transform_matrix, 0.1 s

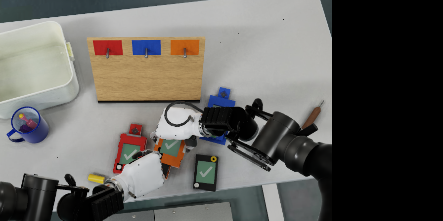R 395 -37 41, -47 20 -86, 37 93 1, 75, tips -69 104 178, -72 194 188, -67 123 143, -86 121 132, -107 126 124. L 312 40 79, 15 9 -98, 23 -97 -5, 23, tips 30 115 191, 33 175 200, 40 128 150, 61 130 141, 81 136 135. Camera 92 -1 1117, 35 -3 -94, -8 -100 0
right matrix: -0.800 0.368 -0.473 0.395 0.310 0.930 0.197 -0.037 0.513 0.011 -0.858 0.041; gripper: 0.075; thumb: -0.069 0.104 0.178; index: -0.072 0.194 0.188; middle: -0.067 0.123 0.143; ring: -0.086 0.121 0.132; little: -0.107 0.126 0.124
left matrix: 0.961 0.231 0.149 0.312 0.219 -0.971 0.090 0.040 0.166 -0.054 -0.985 0.079; gripper: 0.023; thumb: 0.030 0.115 0.191; index: 0.033 0.175 0.200; middle: 0.040 0.128 0.150; ring: 0.061 0.130 0.141; little: 0.081 0.136 0.135

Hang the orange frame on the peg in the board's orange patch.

right matrix: -0.901 0.314 -0.299 0.411 0.288 0.949 0.128 -0.045 0.324 0.029 -0.946 0.064; gripper: 0.059; thumb: -0.069 0.103 0.178
left matrix: 0.901 0.433 0.024 0.319 0.433 -0.901 -0.008 0.074 0.018 0.017 -1.000 0.082; gripper: 0.022; thumb: 0.030 0.116 0.191; index: 0.033 0.174 0.200
